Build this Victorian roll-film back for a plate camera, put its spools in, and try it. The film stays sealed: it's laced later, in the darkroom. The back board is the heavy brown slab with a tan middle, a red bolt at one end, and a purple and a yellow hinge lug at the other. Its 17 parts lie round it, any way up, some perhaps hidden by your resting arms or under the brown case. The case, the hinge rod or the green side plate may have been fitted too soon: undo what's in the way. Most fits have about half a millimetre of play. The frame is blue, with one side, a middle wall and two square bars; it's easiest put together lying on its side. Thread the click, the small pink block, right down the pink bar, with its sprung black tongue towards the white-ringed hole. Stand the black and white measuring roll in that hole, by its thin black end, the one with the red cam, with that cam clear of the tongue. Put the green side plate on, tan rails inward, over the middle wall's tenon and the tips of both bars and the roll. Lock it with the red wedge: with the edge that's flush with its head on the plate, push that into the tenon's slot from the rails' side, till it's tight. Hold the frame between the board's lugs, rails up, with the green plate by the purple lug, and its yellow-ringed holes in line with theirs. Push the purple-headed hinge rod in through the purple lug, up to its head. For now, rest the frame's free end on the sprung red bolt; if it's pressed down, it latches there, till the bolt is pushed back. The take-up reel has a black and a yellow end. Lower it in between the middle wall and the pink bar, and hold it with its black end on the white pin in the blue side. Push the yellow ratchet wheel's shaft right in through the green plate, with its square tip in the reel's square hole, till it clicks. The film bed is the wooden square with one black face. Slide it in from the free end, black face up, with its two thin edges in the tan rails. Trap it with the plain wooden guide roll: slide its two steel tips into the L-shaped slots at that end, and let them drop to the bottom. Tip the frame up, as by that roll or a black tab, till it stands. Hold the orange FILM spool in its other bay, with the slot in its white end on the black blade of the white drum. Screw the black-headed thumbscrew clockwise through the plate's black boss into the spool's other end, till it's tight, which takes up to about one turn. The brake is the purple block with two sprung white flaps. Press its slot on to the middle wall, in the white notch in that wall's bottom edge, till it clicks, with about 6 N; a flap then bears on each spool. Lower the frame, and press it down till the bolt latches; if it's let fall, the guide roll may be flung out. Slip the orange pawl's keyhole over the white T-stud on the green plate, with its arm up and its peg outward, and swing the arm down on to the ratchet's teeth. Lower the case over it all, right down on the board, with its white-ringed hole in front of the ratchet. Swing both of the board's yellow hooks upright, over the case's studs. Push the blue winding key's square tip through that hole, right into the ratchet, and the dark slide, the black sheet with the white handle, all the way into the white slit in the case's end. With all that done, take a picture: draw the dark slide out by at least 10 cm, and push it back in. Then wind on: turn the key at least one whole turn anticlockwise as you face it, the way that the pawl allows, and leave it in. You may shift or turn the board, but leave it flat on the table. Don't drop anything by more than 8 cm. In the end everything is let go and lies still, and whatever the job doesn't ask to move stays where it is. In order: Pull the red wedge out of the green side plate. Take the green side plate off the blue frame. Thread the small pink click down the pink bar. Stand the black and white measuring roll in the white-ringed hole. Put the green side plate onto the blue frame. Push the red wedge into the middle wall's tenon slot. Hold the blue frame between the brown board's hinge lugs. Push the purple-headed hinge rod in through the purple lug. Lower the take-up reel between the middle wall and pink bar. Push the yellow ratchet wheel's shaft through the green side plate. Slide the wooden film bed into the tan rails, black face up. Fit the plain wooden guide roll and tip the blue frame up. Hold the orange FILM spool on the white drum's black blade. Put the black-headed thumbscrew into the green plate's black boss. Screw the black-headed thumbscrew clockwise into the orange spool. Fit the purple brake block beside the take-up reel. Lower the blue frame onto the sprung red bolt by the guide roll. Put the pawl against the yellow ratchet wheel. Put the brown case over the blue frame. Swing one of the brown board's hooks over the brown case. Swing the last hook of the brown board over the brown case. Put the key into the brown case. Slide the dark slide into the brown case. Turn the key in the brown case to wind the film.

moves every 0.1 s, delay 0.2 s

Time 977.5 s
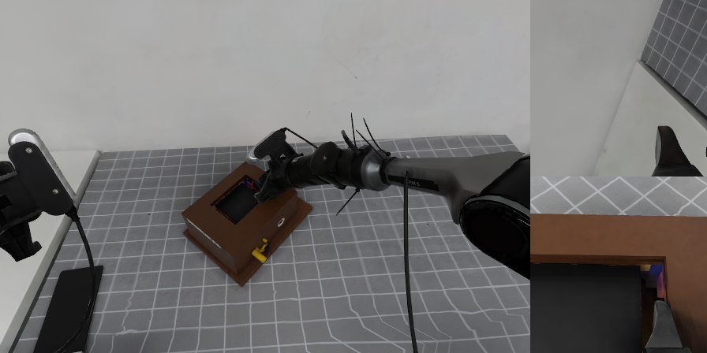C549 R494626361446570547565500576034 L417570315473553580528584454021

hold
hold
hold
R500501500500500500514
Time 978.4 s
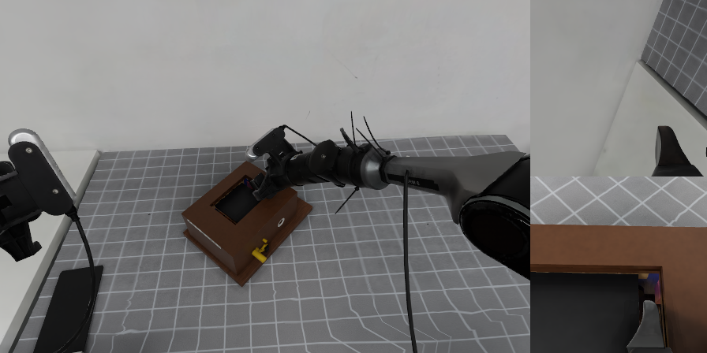C549 R493624361446569548565499576047 L417570315473553580528584454021

R502506498
R502505498
R501504498
R501503498
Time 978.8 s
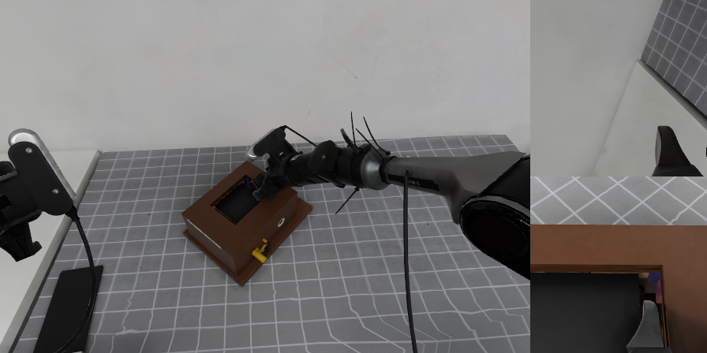C549 R493625361446569548566500575047 L417570315473553580528584454021

R501502499
hold
hold
hold
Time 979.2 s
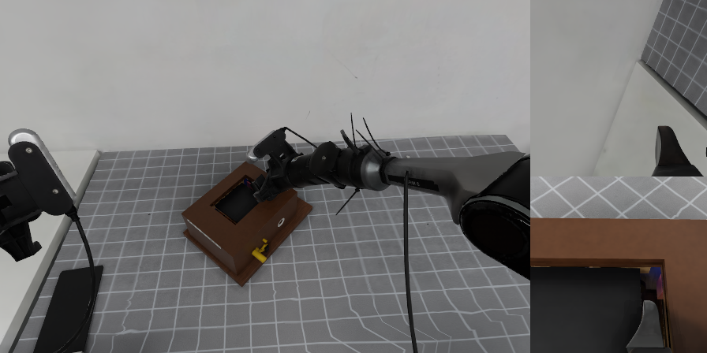C549 R493625361446570547566500576047 L417570315473553580528584454021

R502494498 L507509505496499496479
R505487497 L513519511492498491479
R511478495499501500506 L517528514487497488493
R517472493498501500506 L517537516483496487500
R515480495 L513527510487497490500
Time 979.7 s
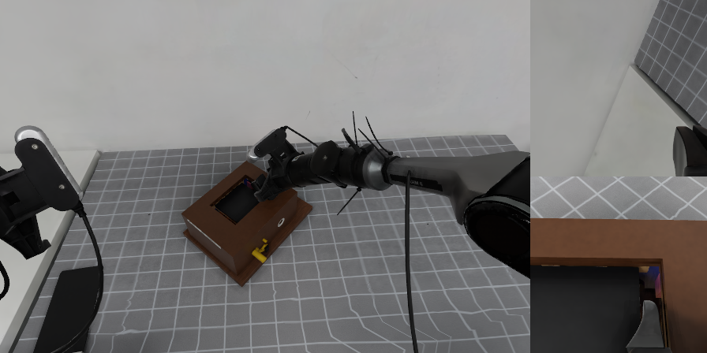C549 R494623360446569548566499576049 L419572317475557578533581452000

R525488498497503499500 L511524508489497491500
R535495500495505498500 L511524508489497491500
R544497501494507497500 L511526510488497490500
R547497503494507497500 L512528510487497490500
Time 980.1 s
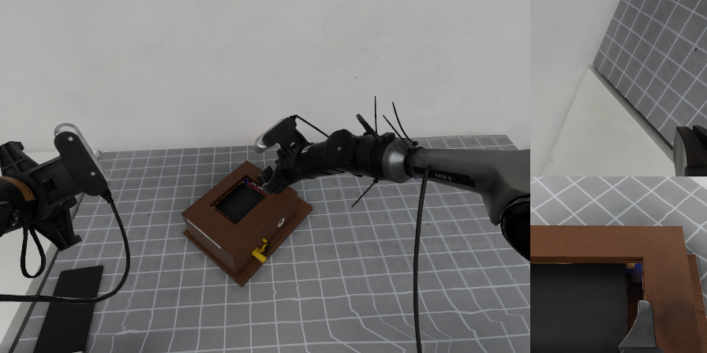C549 R498617359447570548566499575053 L423582320479569569542570442000

R547498504494508497500 L512528510487497490500
R547500504494508497500 L511529509486497491500
R531501502495505498500 L507518505491498494500
R531502503495505498500 L507519505490498494500
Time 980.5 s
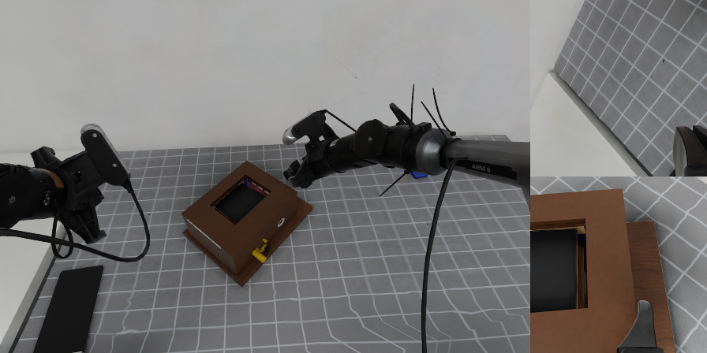C549 R515616360454574548573501568053 L427592324486581557552555435000

R535503503494506497500 L509522507489498492500
R543504505493508497500 L511527509487497491500
R532502503495506498500 L508519505491498494500
R532504504495506498500 L508519505491498494500
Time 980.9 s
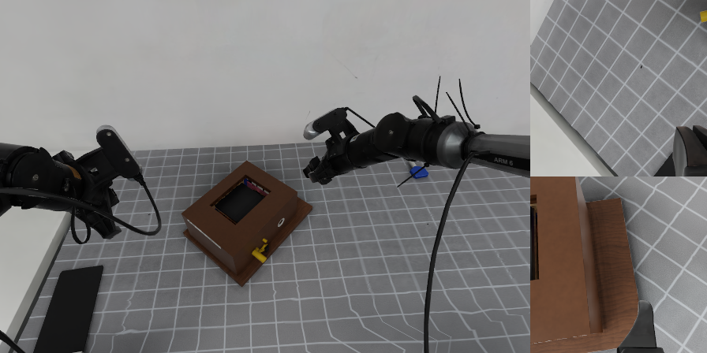C549 R526617362459578547577503563053 L430598327492587548558544431000

R535505505495506497500 L509521506489498492500
R543506507493508496500 L510526508487498491500
R532504505495506497500 L508519505490499493500
R531505506495506498500 L508519505490499493500
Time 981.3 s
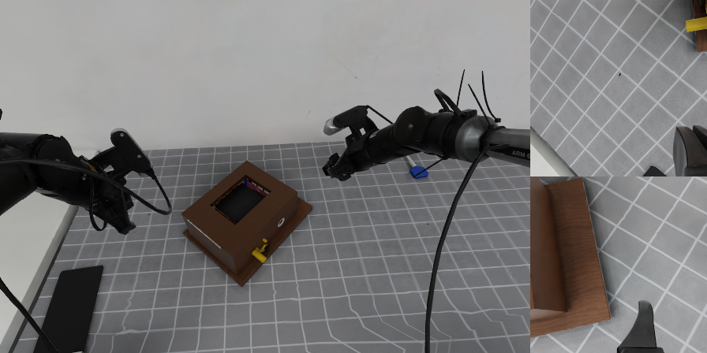C549 R537618363464581546582503558053 L433605329498592539564532429000

R535506508495507498500 L509521506489498492500
R542508510493508497500 L511526507488498491500
R531506507495506498500 L509519504491499494500
R531506506495506497500 L509519504490499493500
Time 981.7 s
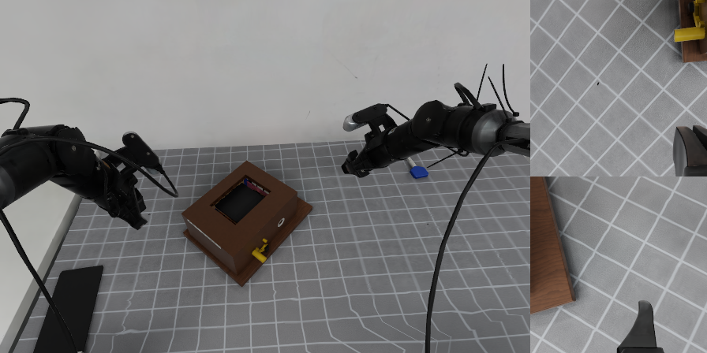C549 R548619365470584544586503552053 L436612332505595530567519429000

R535507507494507497500 L510521505489499492500
R542508510493509497500 L512525507487499491500
R532507507495506498500 L509518503490499493500
R532508506495506498500 L509518503490499493500
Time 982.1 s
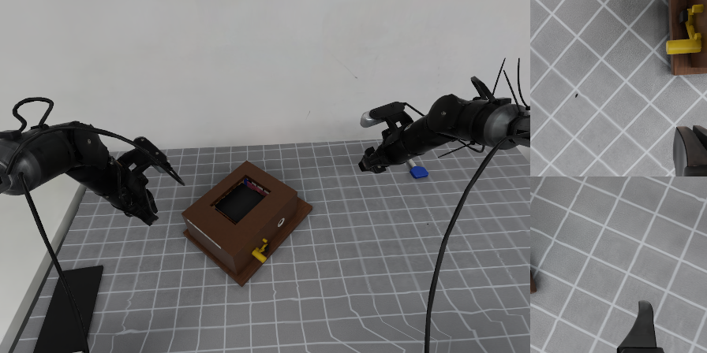C549 R558621368475587542589503545053 L439619335512597520570506429000

R534509508494507497500 L510521504489499492500
R541511510493508497500 L512525506487499490500
R532508506495506497500 L509518502490499493500
R532510506495506497500 L508515501491500494500
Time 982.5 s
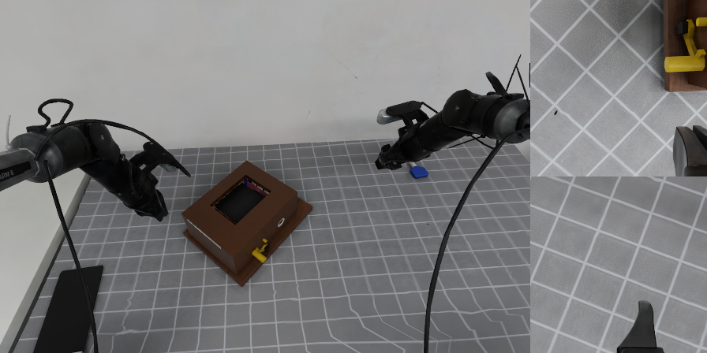C549 R569624370481590539592503539053 L441625337520597511572493431000

R534512508494507497500 L508514501492500494500
R540514510494509497500 L509516502491500493500
R531510506495507498500 L507512500493500494500
R528511505495506498500 L504506498495501496500
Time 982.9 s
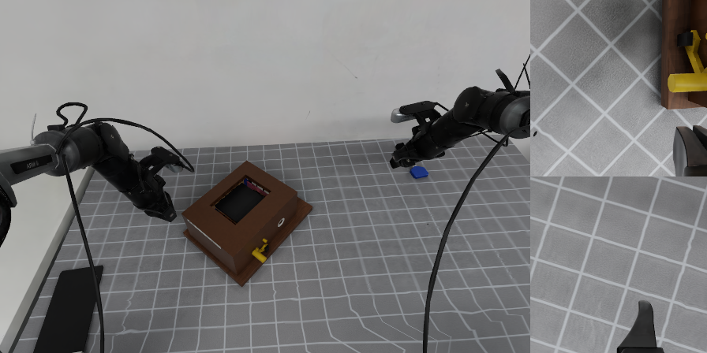C549 R579627373486592536594502533053 L444631339526597503573483433000

R525512505496505498500 L503502497497501498500
R525513506496505498500 L502501497
R524512504496505498500 L502501497
R520510503496505499500 L502501497
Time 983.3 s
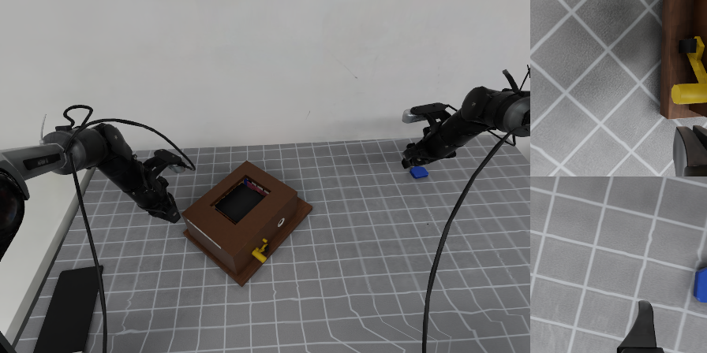C549 R588631375490594533596501527053 L445633340529596500572478435000

R514506502497503499500 L502501497
R513505501497503499500 L501501498
R512505501498503499500
R512505501498503499500
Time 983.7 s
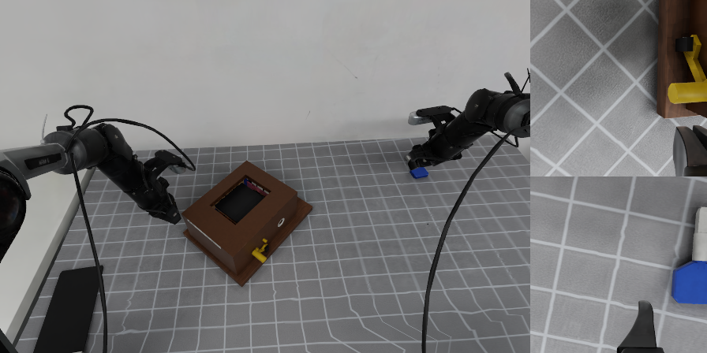C549 R593634377492595531597500524053 L445633339530596499572477435000

R512505502498503499500
R512505502498503499500
R512505501498503499500
R510503500498502499500
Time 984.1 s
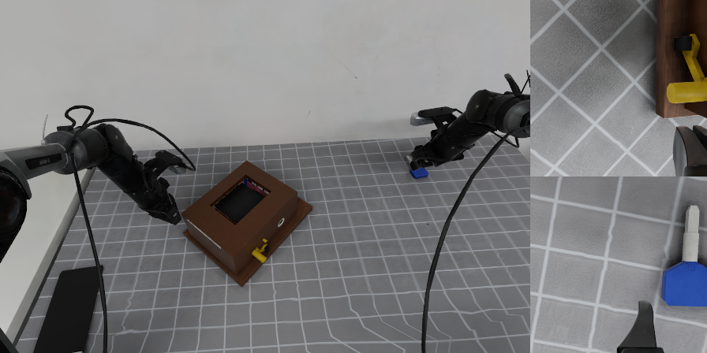C549 R595635377493595530597500523053 L445633339530595498572476434000

R507502499
R506501499
R505501499
R505501499
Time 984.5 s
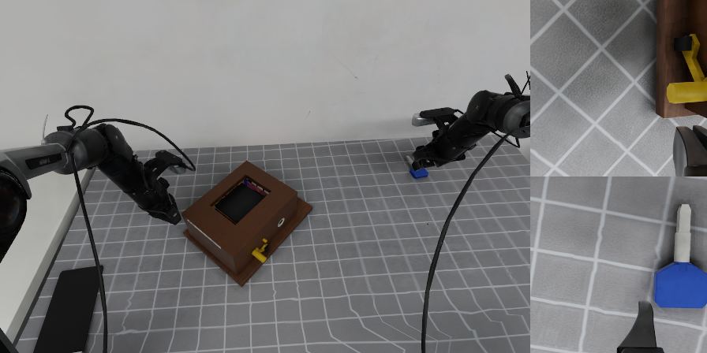C549 R596636378494595530598499522053 L445633339530595498572476434000

R505500499
R504500499
R503500499
hold
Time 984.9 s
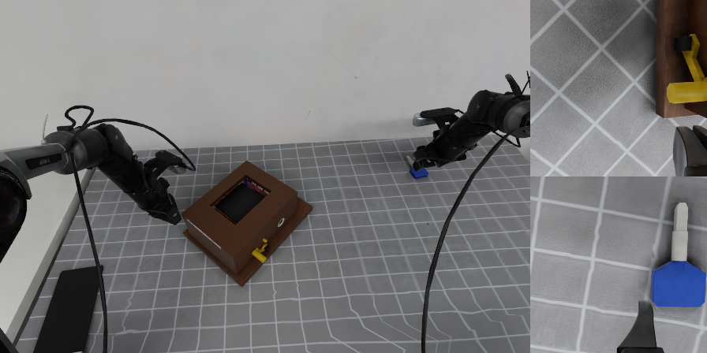C549 R597636378495596529598499521053 L445633339530595498572476434000

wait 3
L501502500
L502505500
L503507500
L503508500
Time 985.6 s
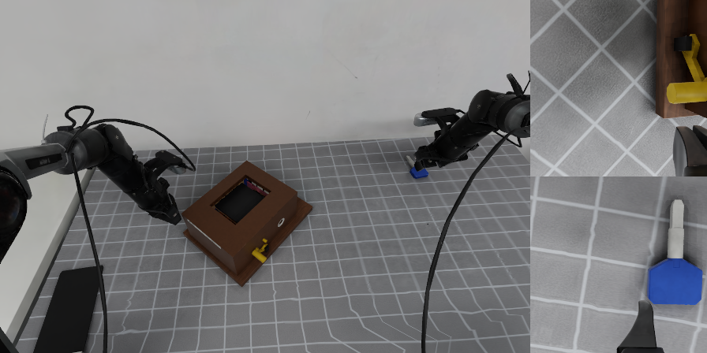C549 R598636377495596529598499521053 L445634339530595498572476434000

L502510499
L503510499
L504510498
L504511498
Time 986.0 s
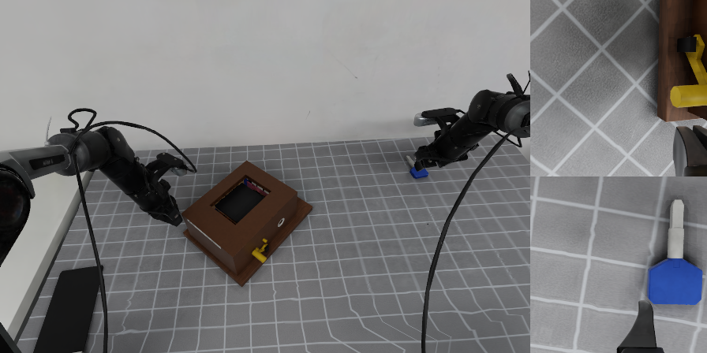C549 R598636377495596529598499521053 L446635339530595498572476435000

L504510498
L506507500
L507504502
L507503503
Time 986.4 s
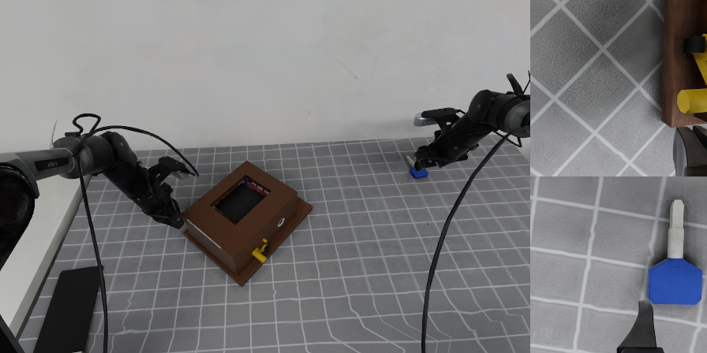C549 R598636377495596529598499521053 L446638339530595498572476435000

L507499505
L507496506
L506495505
L506495504
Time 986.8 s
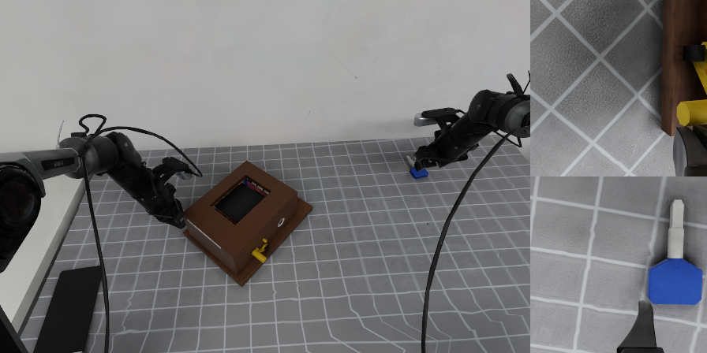C549 R598636377495596529598499521053 L447638340530595498572476434000

L507495505
L507495505
L508496506
L508496506
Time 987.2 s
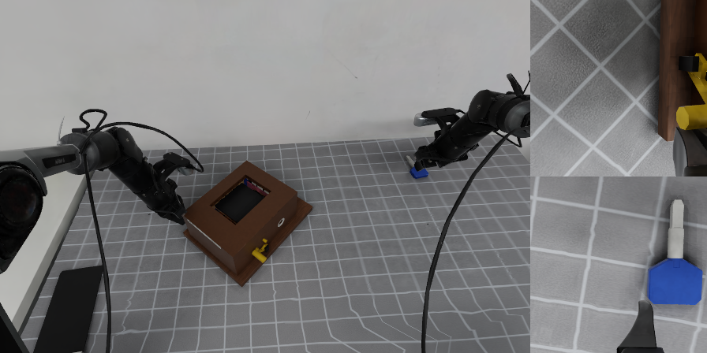C549 R598636377495596529598499521053 L448637341530595498572475435000

L507497505
L507497505
L507497505500501500500
L507498505
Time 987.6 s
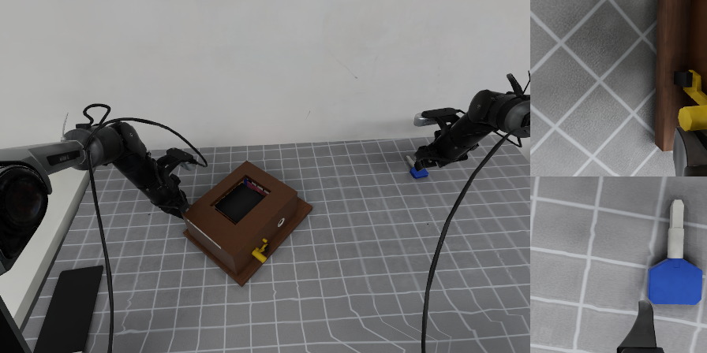C549 R598636377495596529598499521053 L450635343531595498572476435000

L506499503
L506499503
L506500503
L506500503
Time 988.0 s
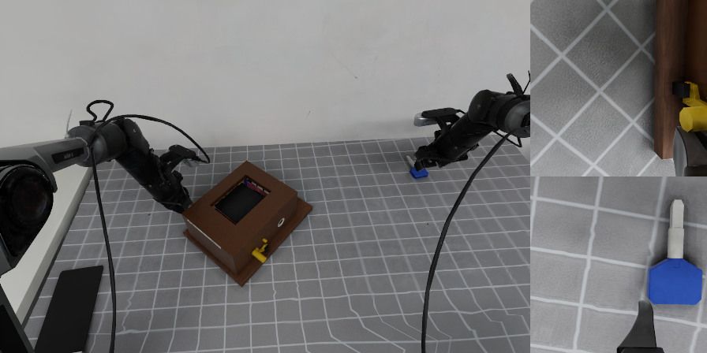C549 R598636377495596529598499521053 L451635345531595498571476434000

L506500503
L506500503
L507499504
L507499505
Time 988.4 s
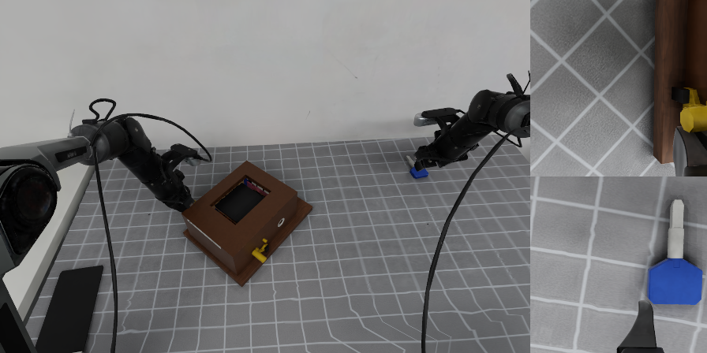C549 R598636377495596529598499521053 L452635345531595498571475435000

L508499506
L509499507
L509499506
L509499506
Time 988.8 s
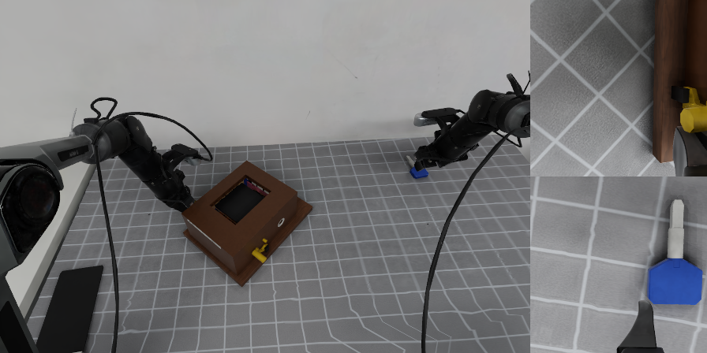C549 R598636377495596529598499521053 L452635345531595496571474435000

L509499507503500500500
L509499506503500500500
L509499506503500500500
L500500500500500500500
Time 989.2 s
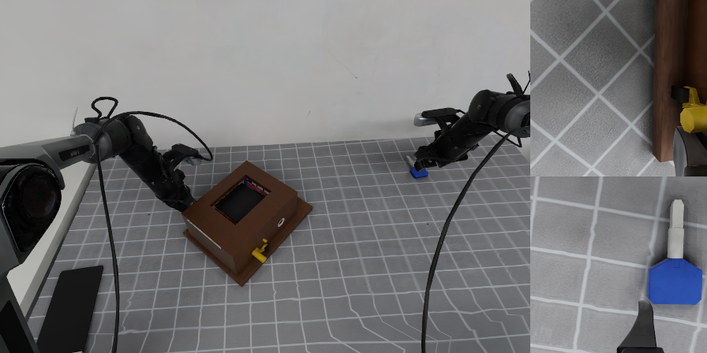C549 R598636377495596529598499521053 L452635345530595495572474435000

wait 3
L497495499
L492491497
L492479499501501501500
L493468501503503502500
L501461506508507505500
L508459511512510507500
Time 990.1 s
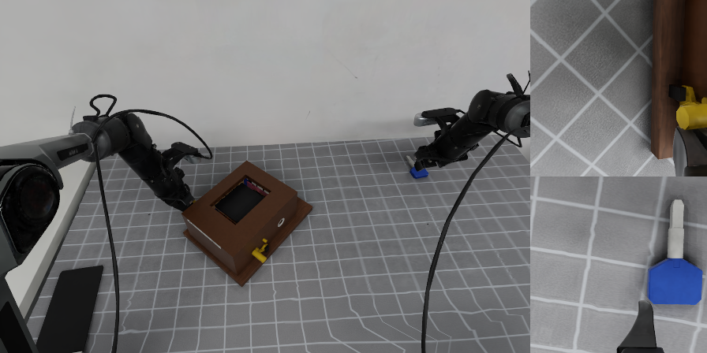C549 R598636377495596529598499521053 L452632345530595496571474434000

L515459511515513509500
L518459510515514509500
L519457508516513509500
L519456508517513509500
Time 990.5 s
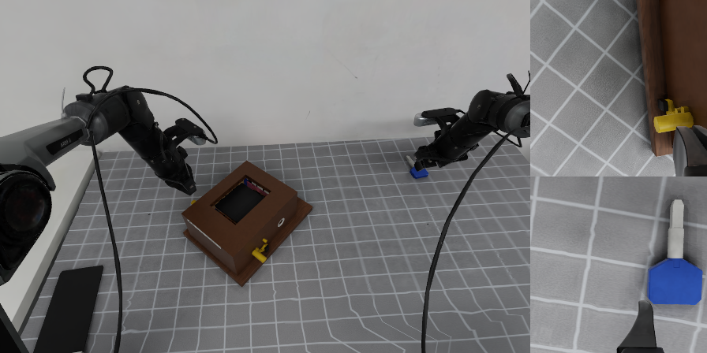C549 R598636377495596529598499521053 L455620350524597506564488424000

L521457504517514509500
L522458502516515509500
L522469494513516510500
L522479486510518511500
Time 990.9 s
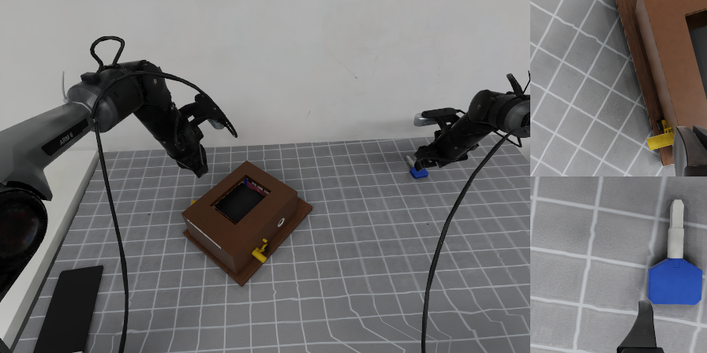C549 R598636377495596529598499521053 L464606353518596519551507414000

L520490479506519511500
L519498474504520512500
L516502472503520512500
L515503471502520512500
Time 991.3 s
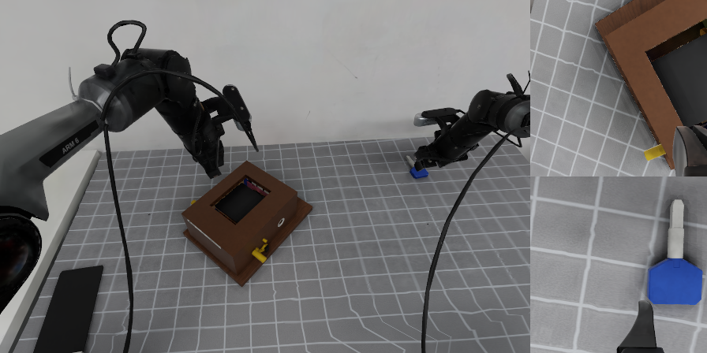C549 R598636377495596529598499521053 L474600349514596525531520407000

L513502472503520512500
L511502472503520512500
L509502471503521512500
L508503472503521512500
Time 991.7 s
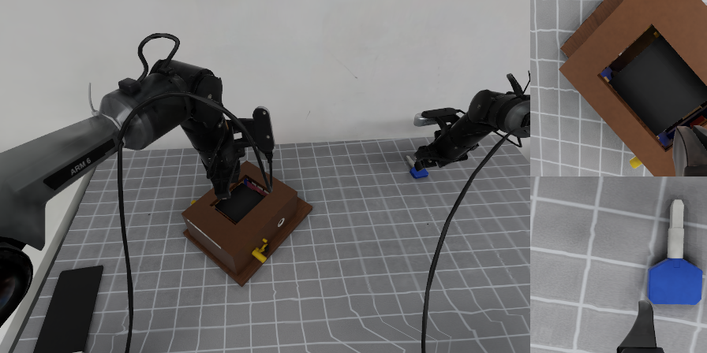C549 R598636377495596529598499521053 L481601339509597524506524403000

L507502472503521512500
L506502472504520512500
L505502473504520512500
L504502474504520512500
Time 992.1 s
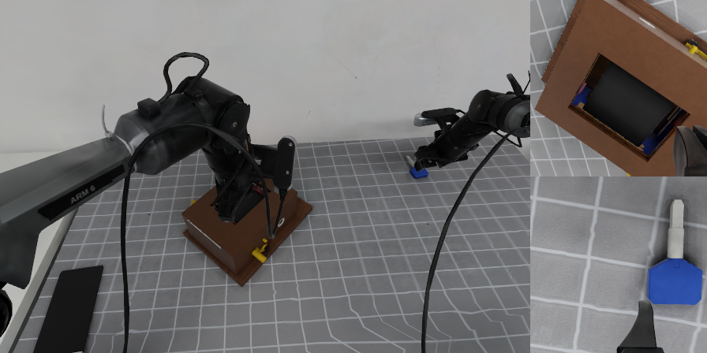C549 R598636377495596529598499521053 L487602329504597525480525405000

L502502475504521512500
L501503475504521512500
L501515478504519512500
L501527482505518511500
